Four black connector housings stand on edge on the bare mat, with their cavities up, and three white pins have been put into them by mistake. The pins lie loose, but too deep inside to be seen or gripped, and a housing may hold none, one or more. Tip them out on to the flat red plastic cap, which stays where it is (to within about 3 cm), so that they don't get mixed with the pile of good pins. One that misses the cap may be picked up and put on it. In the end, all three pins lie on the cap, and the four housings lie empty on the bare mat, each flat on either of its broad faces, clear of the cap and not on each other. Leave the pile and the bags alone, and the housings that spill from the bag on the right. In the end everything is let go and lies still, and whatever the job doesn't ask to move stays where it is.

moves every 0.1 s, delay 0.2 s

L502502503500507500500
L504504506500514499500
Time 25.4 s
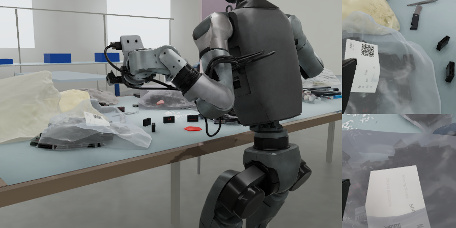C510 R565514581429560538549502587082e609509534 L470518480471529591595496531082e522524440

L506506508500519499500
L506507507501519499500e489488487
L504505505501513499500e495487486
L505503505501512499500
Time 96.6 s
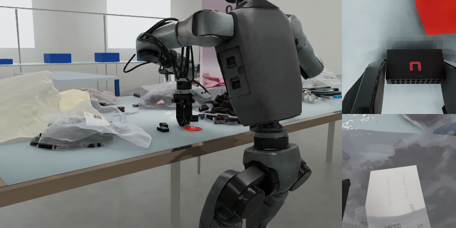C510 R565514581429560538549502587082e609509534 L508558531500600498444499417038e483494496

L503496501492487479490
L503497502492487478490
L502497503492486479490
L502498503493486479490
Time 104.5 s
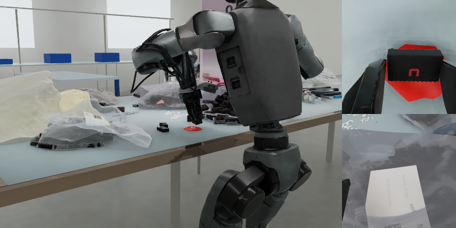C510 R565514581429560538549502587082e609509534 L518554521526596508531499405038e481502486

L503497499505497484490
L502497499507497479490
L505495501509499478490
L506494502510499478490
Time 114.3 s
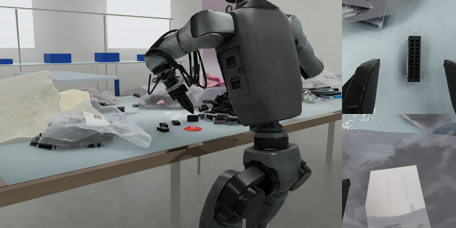C510 R565514581429560538549502587082e609509534 L515551549555583508517499401047e489503499

L504498499
L503499499
L503499499
L502499500
L502499500
L502499500
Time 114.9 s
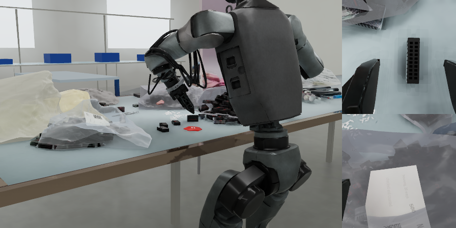C510 R565514581429560538549502587082e609509534 L516551549555583508516499401047e489503499

L503499500
L503499500
L504505499500500498495
L505511498500501498495
L503512499500501499492
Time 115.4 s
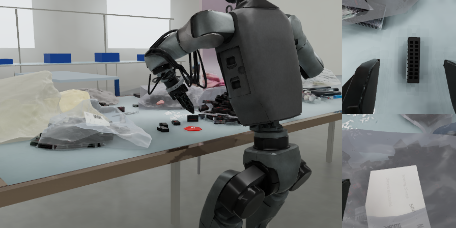C510 R565514581429560538549502587082e609509534 L516551549555583508517499401047e489503499

L501511499500501500492
L499510499500500501492
L499507499499500501492
L499504499500500501492
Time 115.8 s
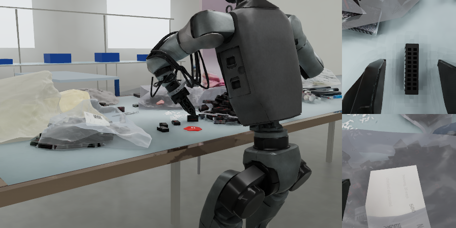C510 R565514581429560538549502587082e609509534 L517553549557581508516498401038e490505500

L499502499500500501492
L499502499500500501492
L499502499499500501492
L499502499499500501492
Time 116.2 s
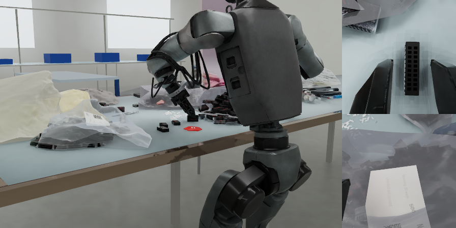C510 R565514581429560538549502587082e609509534 L517555549557582508516498401026e490505500

L499502499499500500492
L499501499500500500492
L499501499500500501492
L500501499500501501494
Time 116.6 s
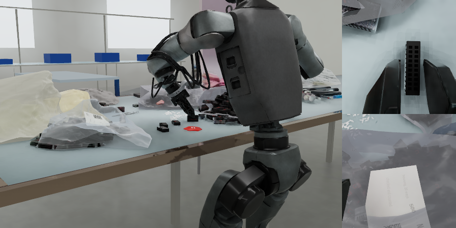C510 R565514581429560538549502587082e609509534 L517555549557582508517498401015e490505500

L500501499500501501495
L499501499500500500495
L500496497500500500495
L500491495500500501506
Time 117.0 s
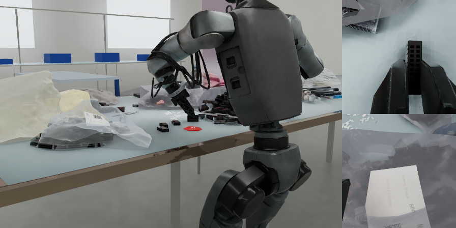C510 R565514581429560538549502587082e609509534 L517555549557582508516498401010e490505499

L501490493496494497500
L503491494492488493500
L504493494490484490500
L504496493489483490500
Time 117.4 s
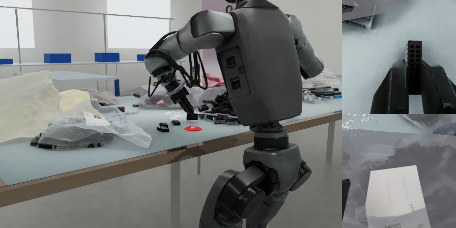C510 R565514581429560538549502587082e609509534 L516553547556582508517497402010e488505498

L503496493489482491500
L503496493489482491500
L503497493489482491500
L503498493489483490500
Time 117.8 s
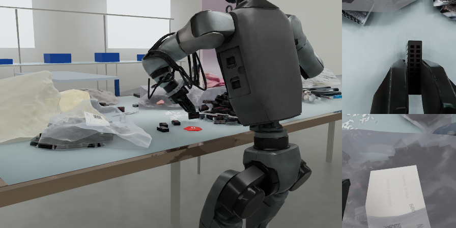C510 R565514581429560538549502587082e609509534 L518552545563577510535483408010e487505496

L503498492489483490500
L503498492489482490500
L503498492490482491500
L503499493490484491500
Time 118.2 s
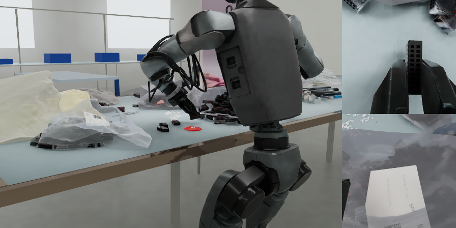C510 R565514581429560538549502587082e609509534 L519551542569571515553465423010e486507492

L502499495493489493500
L501499496493490494500
L501500496493489494500
L501500495493489494500
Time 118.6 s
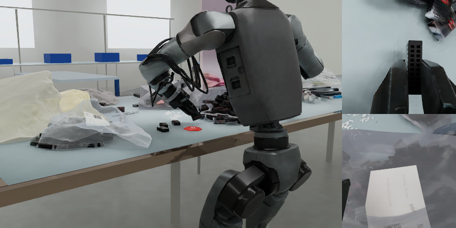C510 R565514581429560538549502587082e609509534 L519551540572566520561452437010e486510489

L501500495493488494500
L501500495493488493500
L502500496493489493500
L501501496493488493500
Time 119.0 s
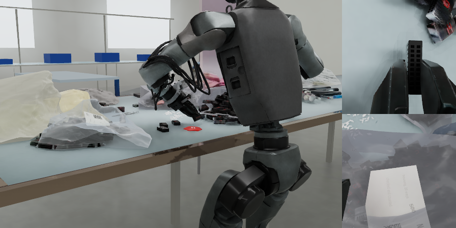C510 R565514581429560538549502587082e609509534 L520552539573564524565445448010e486511487

L501502496492487493500
L502501496493490494500
L502501497494491494500
L502502497494492495500
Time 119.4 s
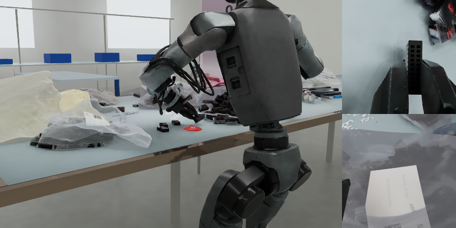C510 R565514581429560538549502587082e609509534 L520553538574560530567435466010e487514484

L502504497494491494500
L502503498496493496500
L501501498497496497500
L502500499
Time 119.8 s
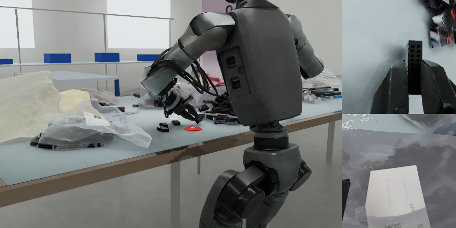C510 R565514581429560538549502587082e609509534 L520553537574559533567430476010e488516483

L502500499
L502500499
L502499499
L502499499
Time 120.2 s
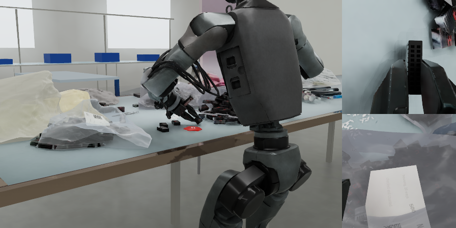C510 R565514581429560538549502587082e609509534 L520554537574558535566428480010e489517482

L502499499
L502499499
L502499499
L502499499
L502499499
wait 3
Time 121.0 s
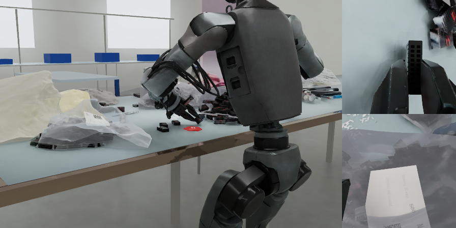C510 R565514581429560538549502587082e609509534 L520554537574557535566427480010e489517482

hold
L500495499502505503540
L500489499503509505540
L500485498504513507532
L500492497502509506512
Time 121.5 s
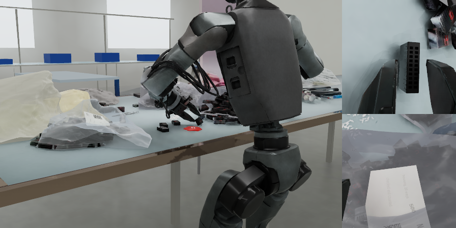C510 R565514581429560538549502587082e609509534 L520552537574558534566429477030e488516483

L499499497502511507500
L499504498503514509500
L497505499505518512500
L497507498505519513500
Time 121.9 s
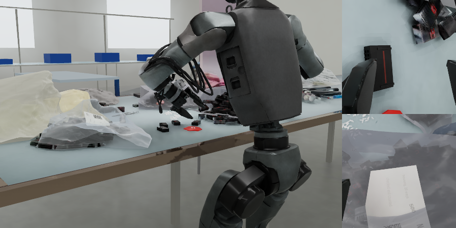C510 R565514581429560538549502587082e609509534 L521549537575562526566434465052e486512486

L497508498505519513500
L497507499506519513500
L498507500506519512500
L498506500506520512500
